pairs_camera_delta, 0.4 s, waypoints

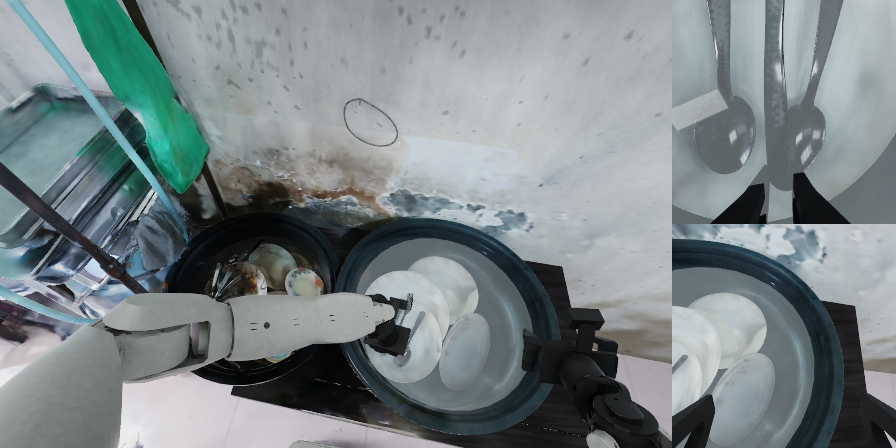R 403 209 616, 21 -27 94, 98 1 -21, 89. L 151 326 863, 32 64 70, 86 11 -49, 14. Base. Head 8 55. Camera 1722, 0 -58 -82

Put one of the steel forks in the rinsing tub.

R: position x=+0 y=+0 z=+0 | L: position x=+3 y=+1 z=-1 rotation rx=+0.0 ry=+0.3 rz=+0.0 grip=-14 | base forward=+0 left=+0 turn_left=+0.0
